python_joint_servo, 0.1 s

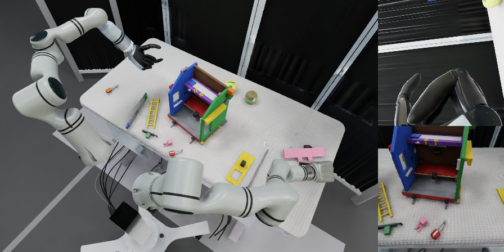R joints 29 -89 42 -55 -10 42 -33, 507 -513 40, 61 47 -64, 61 -79 0, 76, tips -21 81 126, -32 145 136, -29 87 77, -41 86 60, -60 81 54. L joints -37 -72 -78 -61 -103 68 60, 518 271 235, 87 -49 7, 12 7 -99, 70, tips 22 82 126, 42 139 142, 36 84 80, 48 85 63, 64 81 53. Camera -136 -338 976, 46 31 -83, 57 -82 0
right.servo_j([0.509, -1.549, 0.728, -0.956, -0.176, 0.728, -0.581])
right.gripper.move(0.076)
right.move_thumb(-0.021, 0.081, 0.126)
right.move_index(-0.032, 0.145, 0.136)
right.move_middle(-0.029, 0.087, 0.077)
right.move_ring(-0.041, 0.086, 0.060)
right.move_little(-0.060, 0.081, 0.054)
left.servo_j([-0.638, -1.262, -1.361, -1.065, -1.799, 1.181, 1.052])
left.gripper.move(0.070)
left.move_thumb(0.022, 0.082, 0.126)
left.move_index(0.042, 0.139, 0.142)
left.move_middle(0.036, 0.084, 0.080)
left.move_ring(0.048, 0.085, 0.063)
left.move_little(0.064, 0.081, 0.053)

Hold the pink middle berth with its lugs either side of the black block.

right.servo_j([0.528, -1.574, 0.729, -0.916, -0.181, 0.714, -0.577])
right.gripper.move(0.083)
right.move_thumb(-0.021, 0.082, 0.125)
right.move_index(-0.032, 0.144, 0.136)
left.gripper.move(0.075)
left.move_thumb(0.022, 0.082, 0.125)
left.move_index(0.043, 0.138, 0.142)
